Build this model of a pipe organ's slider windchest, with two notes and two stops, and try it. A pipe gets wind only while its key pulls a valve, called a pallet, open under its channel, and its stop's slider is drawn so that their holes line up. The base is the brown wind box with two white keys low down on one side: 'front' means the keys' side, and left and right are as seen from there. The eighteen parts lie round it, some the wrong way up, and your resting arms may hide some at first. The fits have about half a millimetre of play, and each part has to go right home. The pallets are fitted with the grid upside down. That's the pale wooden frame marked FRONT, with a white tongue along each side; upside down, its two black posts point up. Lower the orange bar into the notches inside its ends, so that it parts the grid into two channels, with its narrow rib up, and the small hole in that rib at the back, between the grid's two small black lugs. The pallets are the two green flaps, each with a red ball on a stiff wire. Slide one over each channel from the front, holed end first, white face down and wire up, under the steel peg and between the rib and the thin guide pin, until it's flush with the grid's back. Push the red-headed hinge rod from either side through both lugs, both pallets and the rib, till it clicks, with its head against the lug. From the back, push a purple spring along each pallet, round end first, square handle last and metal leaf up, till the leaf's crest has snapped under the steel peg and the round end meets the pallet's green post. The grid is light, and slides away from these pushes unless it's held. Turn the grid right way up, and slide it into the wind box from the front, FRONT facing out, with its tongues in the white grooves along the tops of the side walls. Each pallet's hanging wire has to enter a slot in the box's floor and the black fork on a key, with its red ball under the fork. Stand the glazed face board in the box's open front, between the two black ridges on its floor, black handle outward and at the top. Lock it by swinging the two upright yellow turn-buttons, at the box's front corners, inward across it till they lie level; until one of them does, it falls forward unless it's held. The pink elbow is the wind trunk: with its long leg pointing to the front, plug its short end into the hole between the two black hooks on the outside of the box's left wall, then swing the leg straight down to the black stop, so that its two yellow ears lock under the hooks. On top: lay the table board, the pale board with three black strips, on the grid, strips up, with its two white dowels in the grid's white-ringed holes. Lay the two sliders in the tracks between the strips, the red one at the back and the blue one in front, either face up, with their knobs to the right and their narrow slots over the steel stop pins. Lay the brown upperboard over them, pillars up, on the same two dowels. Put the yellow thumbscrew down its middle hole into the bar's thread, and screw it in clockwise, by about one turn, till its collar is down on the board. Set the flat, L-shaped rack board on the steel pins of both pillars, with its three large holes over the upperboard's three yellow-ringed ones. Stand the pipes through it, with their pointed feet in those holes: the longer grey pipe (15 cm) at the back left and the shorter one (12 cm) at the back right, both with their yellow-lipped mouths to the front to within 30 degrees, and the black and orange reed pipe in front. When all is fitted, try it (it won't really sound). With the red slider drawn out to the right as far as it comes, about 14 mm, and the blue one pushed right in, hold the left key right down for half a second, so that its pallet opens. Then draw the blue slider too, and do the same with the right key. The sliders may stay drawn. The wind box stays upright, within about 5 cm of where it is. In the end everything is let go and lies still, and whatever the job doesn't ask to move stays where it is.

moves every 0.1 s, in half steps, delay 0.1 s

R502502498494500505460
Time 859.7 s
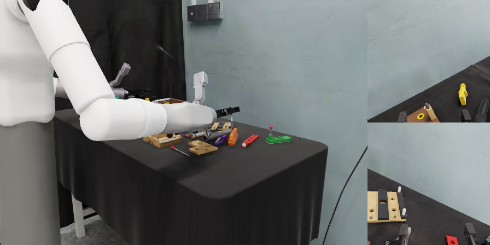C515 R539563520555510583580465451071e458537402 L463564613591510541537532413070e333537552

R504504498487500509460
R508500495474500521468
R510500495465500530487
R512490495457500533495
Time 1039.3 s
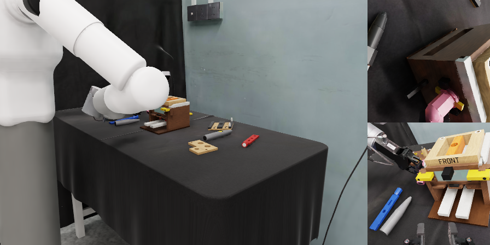C515 R452563532529528591586534462030e476524408 L466576582543575450525436427020e376492581

L498500498e500486502
L498500502
L500500502
hold
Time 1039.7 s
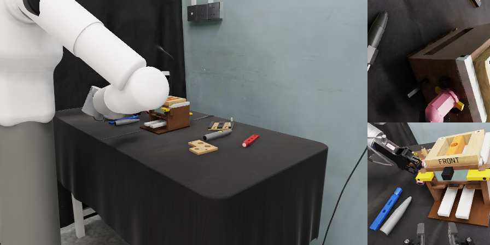C515 R452563532529528591586534462030e476524408 L466576582543575450525436427020e376491582

hold
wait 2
L502500498500500502490
L504500496
L507500493
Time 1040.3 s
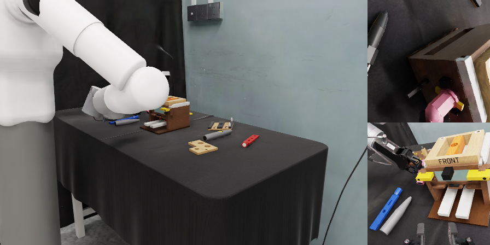C515 R452563532529528591586534462030e476524408 L466576582543575450526437427020e376490581

L507500493500500502490
L506500495
L504500496
L500500500
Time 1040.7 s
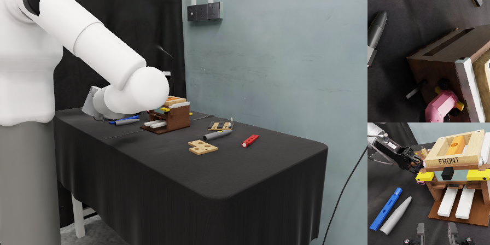C515 R452563532529528591586534462030e476524408 L466576582542576450527437427020e377490581

hold
hold
hold
L502502500505500493490
L502504502511500489490
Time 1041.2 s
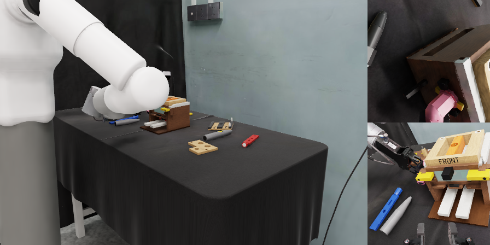C515 R452563532529528591586534462030e476524408 L466577582543576451525437426020e375490582

L502504502514500484490
L502504502516500482490
L504504504520500478490
L504504504522500476490
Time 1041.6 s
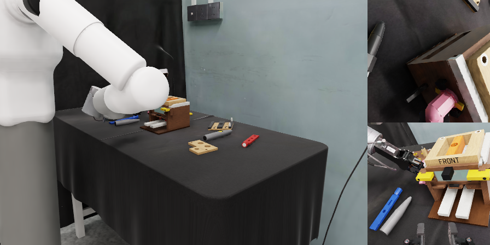C515 R452563532529528591586534462030e476524408 L467577582553575460517444419020e367490585

L503504506522498476490
L503504506520498478490
L503504506520500478490
L503504508522500478490
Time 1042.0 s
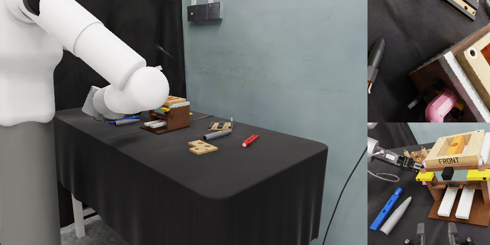C515 R452563532529528591586534462030e476524408 L468578583564571470509454412020e360491586

L503504508522498476490
L503502508520498476490
L503502506520498478490
L503502508522498478490
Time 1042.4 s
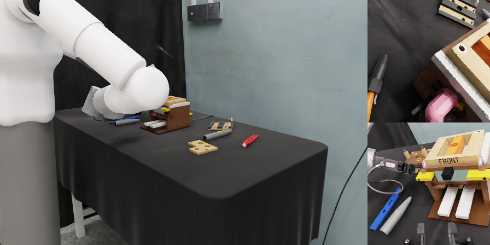C515 R452563532529528591586534462030e476524408 L470579584577561482502469405020e354493586

L503502508520500476490
L503502508520500476490
L503502508520498478490
L503500508520498478490e487528491
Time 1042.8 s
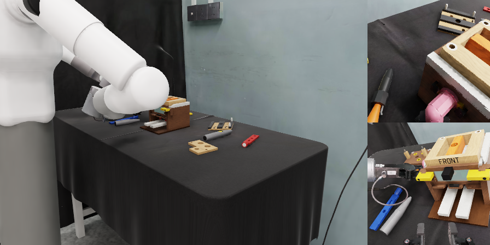C515 R452563532529528591586534462030e476524408 L471579585587549490497484401020e352497585

L503500506520498480490e491530491
L503500506516498480490
L503500506514500482490
L503500506512500485490
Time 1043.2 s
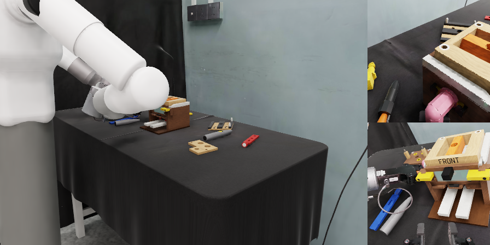C515 R452563532529528591586534462030e476524408 L472579586593537496496498400020e351501584

L502500504507498491490
hold
hold
hold
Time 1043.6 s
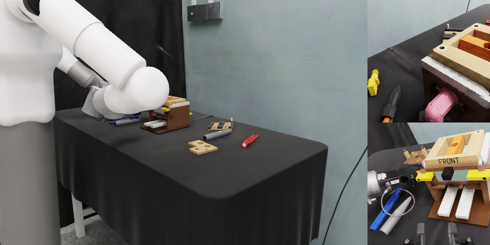C515 R452563532529528591586534462030e476523408 L472579586594533497497501400020e351503583

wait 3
R515498507 L500500502500500500514
R529496511498498496500 L500500500500500500514
R565488521493498491500 L500500500500500500512
R585484527489496489500 L500500496
R608478535488496485500 L500500496
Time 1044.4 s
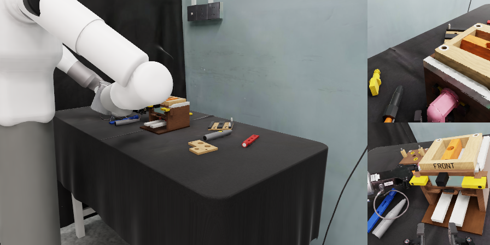C515 R461563536527532591588529463030e479519409 L472579587594533498497501400032e351503583

R618478536488494483500 L500500496
R620482534488494483500 L492492497
R618486532488496485500 L482484498
R610494529488496485500e512484515 L470474503
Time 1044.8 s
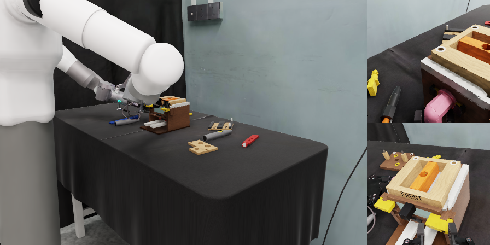C515 R480561542526537589592518466030e484512411 L471578586594533497497501400032e350502584

R603498528488496485500e508490519 L466468503
R610510529487496487500 L468470503
R622514534486496485500 L474474503
R624528535486496483500 L486488501
